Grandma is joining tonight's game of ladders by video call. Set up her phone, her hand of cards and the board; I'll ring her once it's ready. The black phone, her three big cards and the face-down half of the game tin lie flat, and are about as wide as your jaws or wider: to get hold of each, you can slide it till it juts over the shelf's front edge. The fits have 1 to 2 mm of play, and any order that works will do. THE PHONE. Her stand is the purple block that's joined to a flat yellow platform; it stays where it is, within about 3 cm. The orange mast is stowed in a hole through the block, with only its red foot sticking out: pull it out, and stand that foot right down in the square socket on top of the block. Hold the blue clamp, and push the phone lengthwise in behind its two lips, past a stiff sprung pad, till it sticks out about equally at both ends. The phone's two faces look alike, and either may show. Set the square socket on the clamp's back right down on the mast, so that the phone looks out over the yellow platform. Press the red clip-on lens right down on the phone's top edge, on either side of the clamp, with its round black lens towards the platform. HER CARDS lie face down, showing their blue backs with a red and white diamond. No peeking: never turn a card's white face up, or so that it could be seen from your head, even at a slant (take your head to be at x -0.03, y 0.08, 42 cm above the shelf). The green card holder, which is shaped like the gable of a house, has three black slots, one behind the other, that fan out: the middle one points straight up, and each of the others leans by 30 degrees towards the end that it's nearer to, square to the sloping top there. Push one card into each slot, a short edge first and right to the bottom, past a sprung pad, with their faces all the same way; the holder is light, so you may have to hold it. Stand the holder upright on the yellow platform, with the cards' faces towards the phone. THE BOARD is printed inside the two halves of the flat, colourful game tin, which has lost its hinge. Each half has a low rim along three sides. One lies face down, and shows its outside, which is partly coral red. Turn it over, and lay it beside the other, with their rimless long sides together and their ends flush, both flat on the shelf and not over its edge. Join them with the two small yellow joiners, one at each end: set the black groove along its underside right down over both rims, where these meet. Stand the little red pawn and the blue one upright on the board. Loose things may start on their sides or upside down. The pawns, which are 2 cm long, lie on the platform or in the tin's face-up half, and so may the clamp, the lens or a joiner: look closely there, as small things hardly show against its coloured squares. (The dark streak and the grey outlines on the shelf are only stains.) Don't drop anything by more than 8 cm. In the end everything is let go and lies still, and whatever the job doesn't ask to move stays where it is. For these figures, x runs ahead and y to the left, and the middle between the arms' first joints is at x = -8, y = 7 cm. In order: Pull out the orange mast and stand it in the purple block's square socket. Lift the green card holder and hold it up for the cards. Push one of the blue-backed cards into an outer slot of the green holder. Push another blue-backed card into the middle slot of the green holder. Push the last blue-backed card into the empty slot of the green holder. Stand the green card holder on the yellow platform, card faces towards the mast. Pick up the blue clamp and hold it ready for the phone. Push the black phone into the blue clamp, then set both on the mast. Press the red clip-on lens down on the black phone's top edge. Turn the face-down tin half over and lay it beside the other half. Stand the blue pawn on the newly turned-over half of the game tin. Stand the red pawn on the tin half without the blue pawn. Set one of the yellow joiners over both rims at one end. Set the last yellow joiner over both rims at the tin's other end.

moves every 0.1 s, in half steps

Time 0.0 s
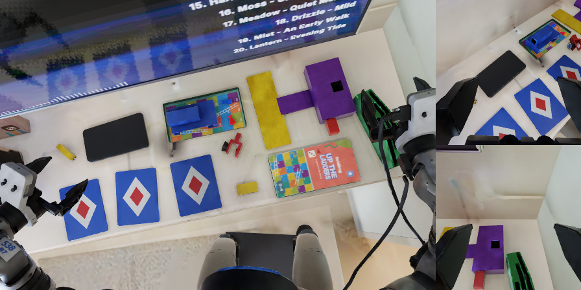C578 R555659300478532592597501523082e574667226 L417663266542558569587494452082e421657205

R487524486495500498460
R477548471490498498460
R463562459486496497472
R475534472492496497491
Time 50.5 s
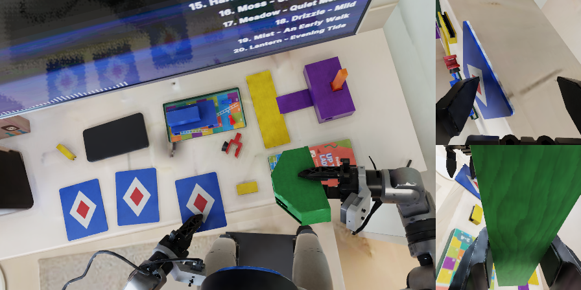C578 R520683262401517503489423563035e573672219 L467717241547564561461577449082e461688177

L505478496
L506468500
L507476501
L507486501
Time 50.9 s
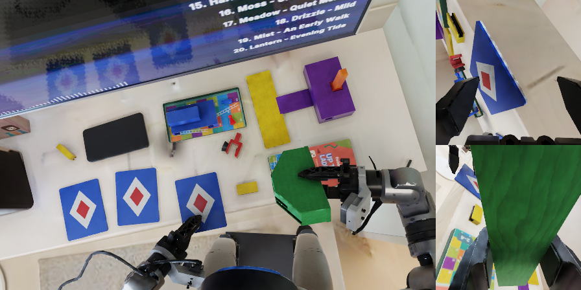C578 R520683262401517503489423563035e573672219 L467713241547565560461576449082e459686176

L506496500
L506498500
L504500500
L504500498
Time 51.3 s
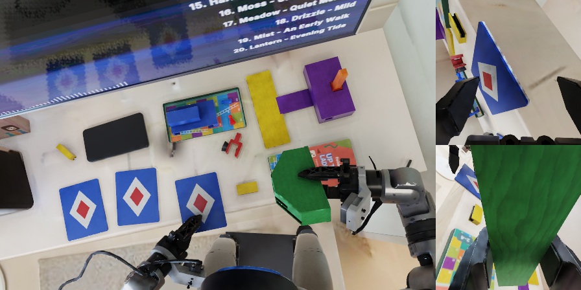C578 R520683262401517503489423563035e573672219 L467713241547564560461577449082e459686176

hold
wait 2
L504494500511498491500
L504488500523496484500
L499490498531496480500
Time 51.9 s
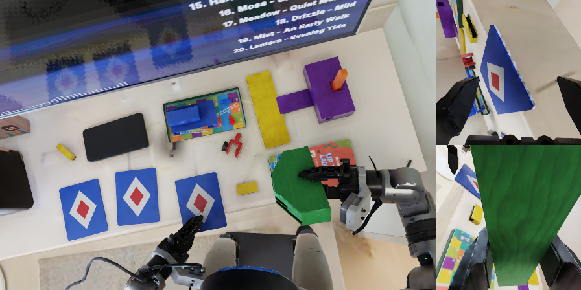C578 R520683262401517503489423563035e573672219 L468711241551554567468584456082e461687176

Re500500500 L497496497519498490500e516504502
Re500500500 L496504495507500497500e500494494
Re500500500 L496506495e490488487
L501498502512498493500
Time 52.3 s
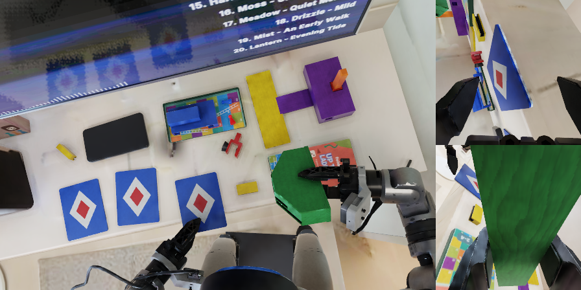C578 R520683262401517503489423563035e573672219 L468710241553547571472589462082e463687175

Re500500500 L500498500512498493460e509500501
Re500500500 L497504497506498498460e502496495
Re500500500 L497506497499500503462e491490489
Re500500500 L498504501499500503482e491490489
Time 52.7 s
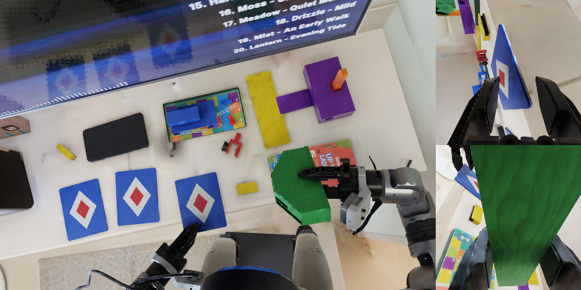C578 R520683262401517503489423563035e573672219 L468710240554542573476591466034e463686175

L501500502512498493493
Re500500500 L500500500510498493500e506500500
Re500500500 L498506496e500494494
L498502496512498493500
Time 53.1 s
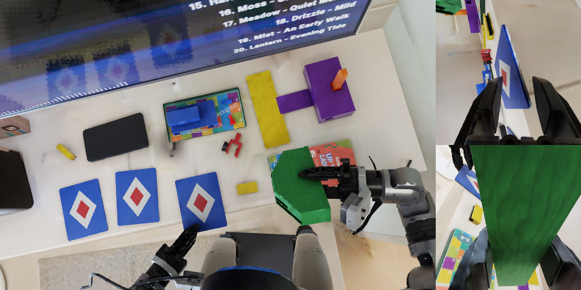C578 R520683262401517503489423563035e573672219 L469710241555535576480594471031e463686174

Re500500500 L500500500512498493500e503496497
L498504496517496489500
L500504496524496485500
L503506497530494479500
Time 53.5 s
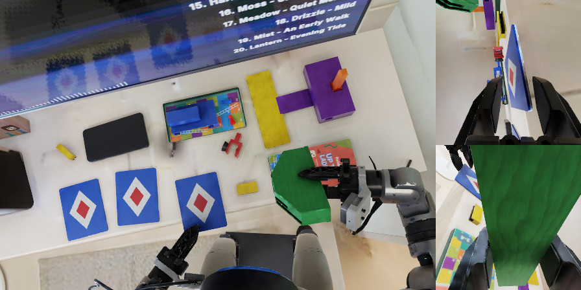C578 R520683262401517503489423563035e573672219 L469709241555519581490598484031e464686174

L503506497533496480500e480488489
L504508500525498483500e473490492
L505506507521498487500
L508502514512498493500
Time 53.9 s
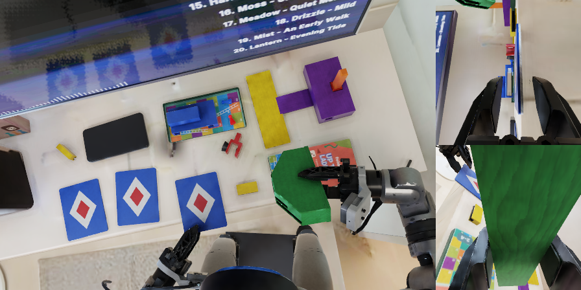C578 R520683262401517503489423563035e573672219 L469709241554501584500600499031e461685174

L506502515
L505502511e480496500
L502504506e481492495
hold
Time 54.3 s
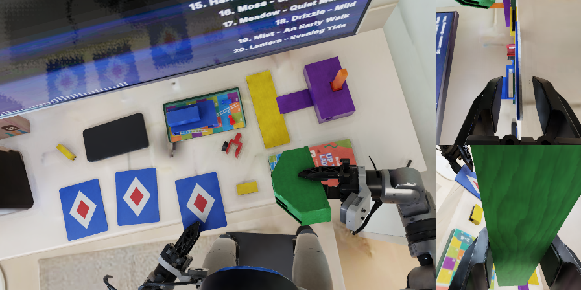C578 R520683262401517503489423563035e573672219 L470709243555500584500600500031e459685174

L501500502499498498469
L500502500498500501469
L499502498500500500483
hold
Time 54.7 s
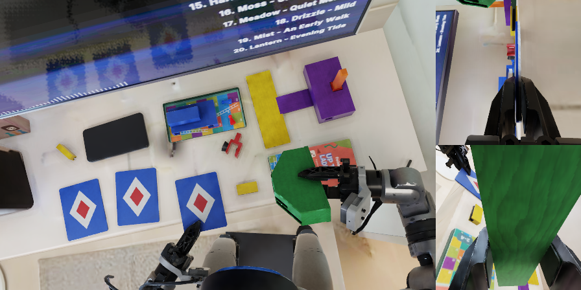C578 R520683262401517503489423563035e573672219 L470710243554500584500600500005e459685174

hold
hold
hold
hold
hold
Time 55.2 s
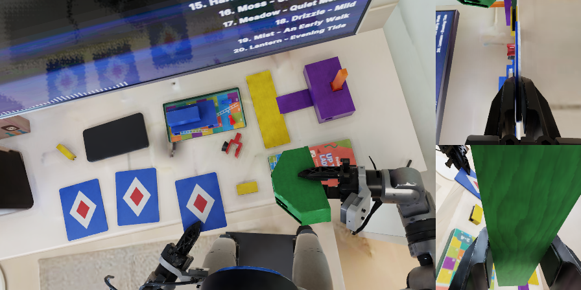C578 R520683262401517503489423563035e573672219 L470710243554499584500600500005e459685174

Le480488493
Le480488493
hold
hold
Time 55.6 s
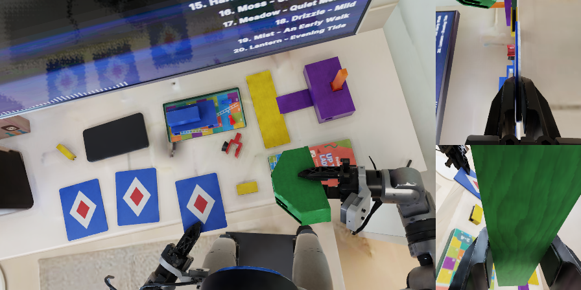C578 R520683262401517503489423563035e573672219 L470710243554499584500600501005e457684173

hold
hold
R502500504 L501474497
R502500506502500504490 L501446493499502498496
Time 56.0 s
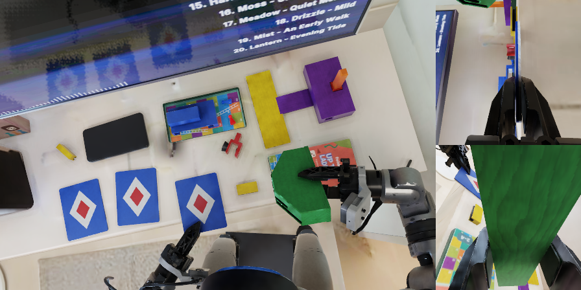C578 R520683262401517503489423563035e573672219 L470709243554500584500600499005e457683173

R502500506 L501426491496518484496
L499424492490532472496
L496428491485544461496
L494430492482548453496e397468544
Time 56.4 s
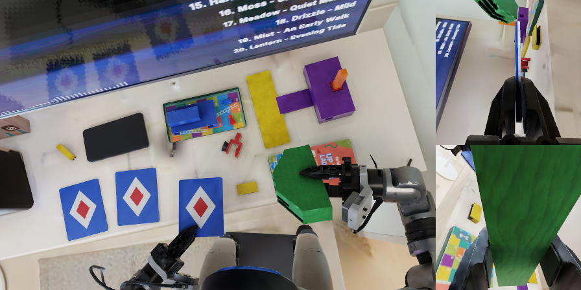C578 R520683262401516504490423563035e572673220 L470697241570499571513599489005e446679175

L500430494481550454496e396462557
L508432494476550454496
L529428501478552457496
L545426505478556464496
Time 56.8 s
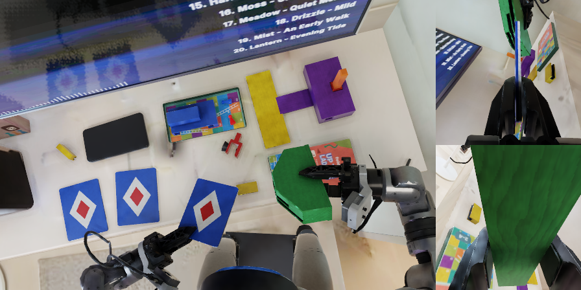C578 R520683262401515503490423563035e572673220 L473686240589489545527591470005e430672187

L547416519480548463496
L541408530478540459496
L537422521478536468496
L538442503476536484496
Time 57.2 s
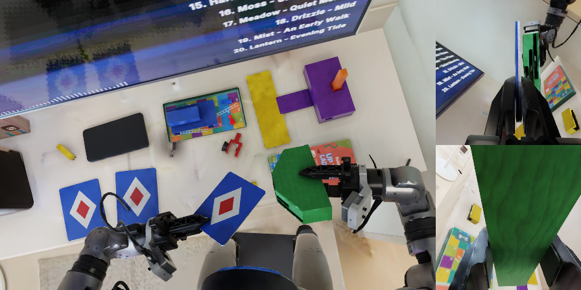C578 R520683262401515503490423563035e572673220 L481673243595476520531582452005e422665205

L549470473476546504496
L557484454477554518496
L538496467485534515496
L515500485488514507496
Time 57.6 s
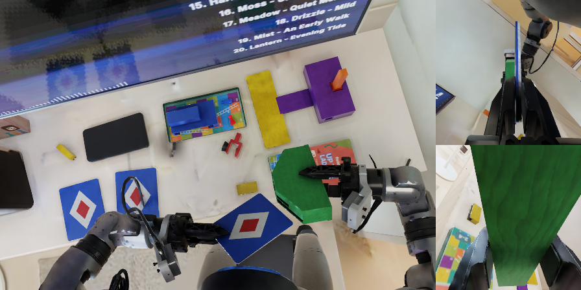C578 R520683262401515503490423563035e572673220 L489670237599484497510578438005e422658214

hold
L500496504
L500494504
L500494504
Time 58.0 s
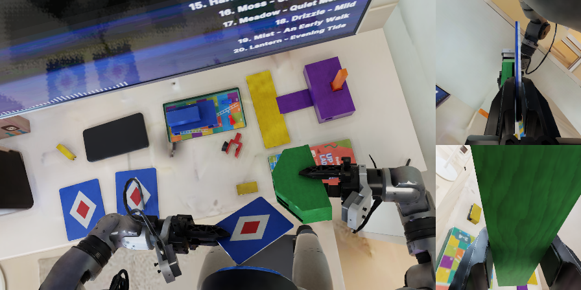C578 R520683262401515503490423563035e572673220 L489671237599485496509576436005e422658214

L500494504
L500496504
hold
hold
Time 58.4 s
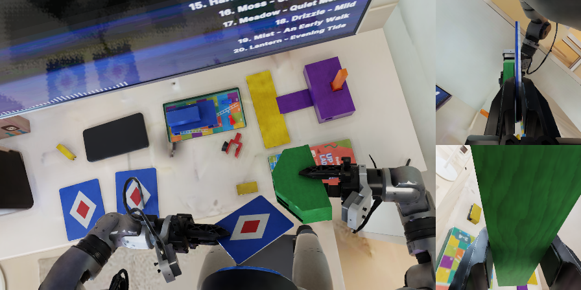C578 R520683262401515503490423563035e572673220 L489670237599485496510577437005e422658214

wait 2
L504502505502498499496
L509504507
L514504507503498497496
L512506502
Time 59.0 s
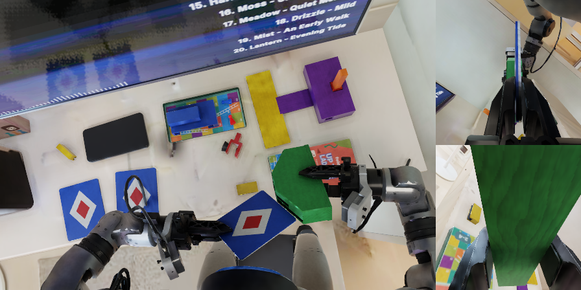C578 R520683262401515503490423563035e572673220 L490670239599483498512578439005e422660214

L507506497
L504506494
L503504492
L501504493
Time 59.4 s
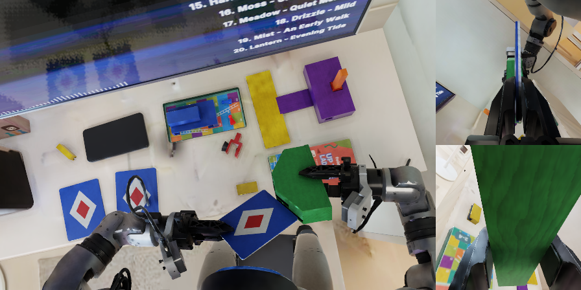C578 R520683262401515503490423563035e572673220 L491670239599483498512578439005e422661214

L502504495
L501504497
hold
hold
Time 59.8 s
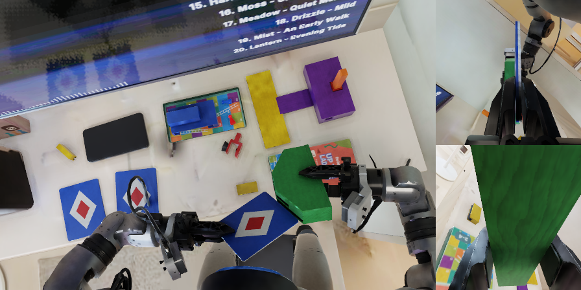C578 R520683262401515503490423563035e572673220 L491671239599483497512578438005e422661214

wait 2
L499500498
hold
L502500499
L503500503
L509502507
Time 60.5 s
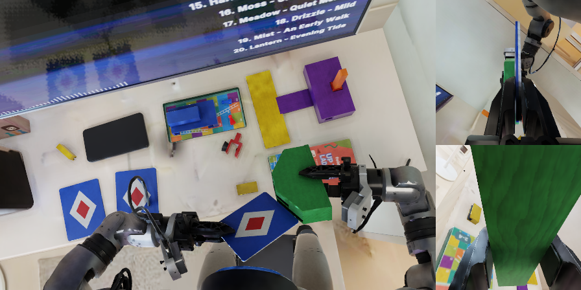C578 R520683262401515503490423563035e572673220 L491671238599483497512578438005e422661214

L512504508
L511504511
L511504511
L512504512
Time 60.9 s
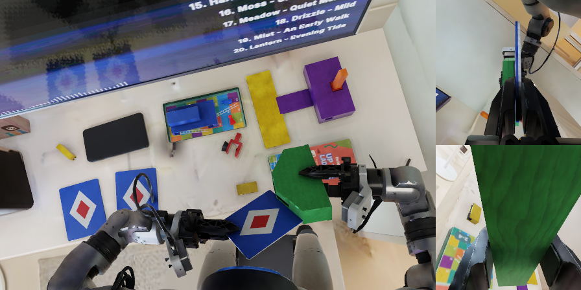C578 R520683262401515503490423563035e572673220 L494672240599484496511578439005e423663216

L511504511
L511504511
L513504510
L513504510
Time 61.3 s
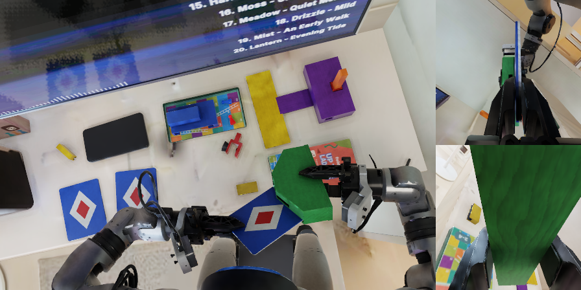C578 R520683262401515503490423563035e572673220 L495673241599484497511578439005e424665217

L513504510
L513504510
L511502511
L513502510
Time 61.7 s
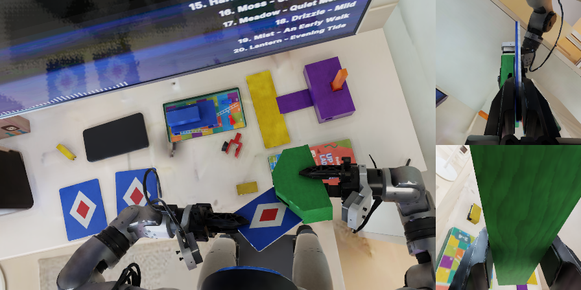C578 R520683262401515503490423563035e572673220 L498674242599484497511578439005e425667218

L513504510
L513502510
L513502510
L514504512
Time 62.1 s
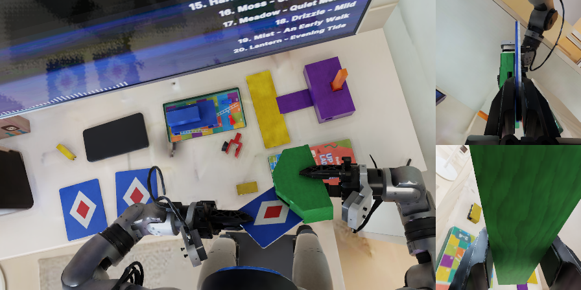C578 R520683262401515504490423563035e572673220 L500675244599484497511578438005e426669219

L513504510
L513504510
L513502510
L514502512
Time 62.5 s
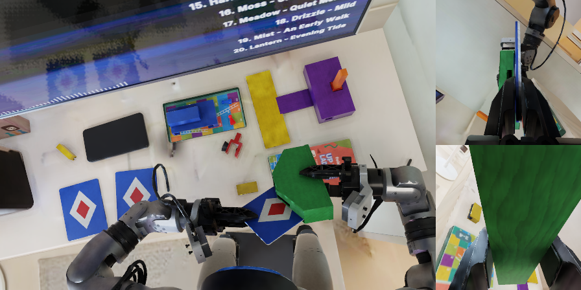C578 R520683263401516504490423563035e572673220 L501675245599483497511578438005e427671220

L509502507
R497498497 L500500500
R494498496 L500500500
R494496496
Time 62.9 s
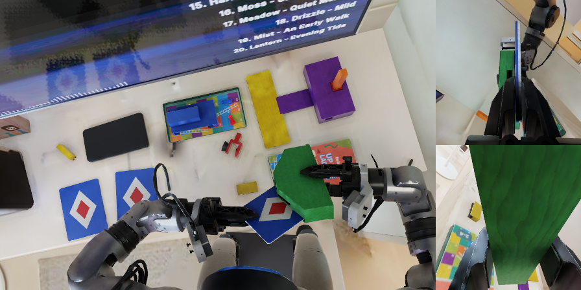C578 R521684263401516504490423563035e572673220 L501675245599483497512577438005e427671221

R497496497
R497496497
R497496497 L498500501
R497496497 L496500500
R497496497 L496500500500500500521
R497498497 L498500501500500500521
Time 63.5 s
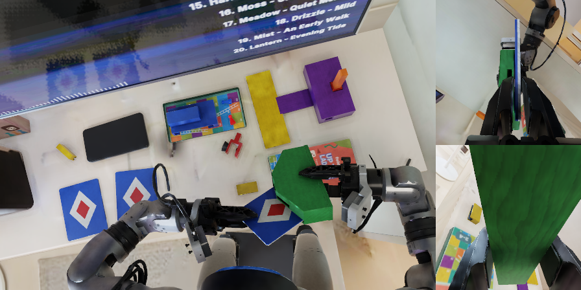C578 R520683262401515503490423563035e572673220 L501675245598483497512577438016e427671220

L499500503500498500515
R503502503
R503502503 L489500500
R503502501 L478502500
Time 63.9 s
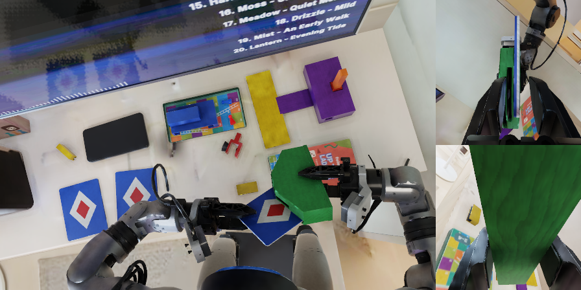C578 R520683262401515503490422562035e572673220 L500676245599483498512577438024e427671220

L455508502
L438510502
L425510503
L421508503
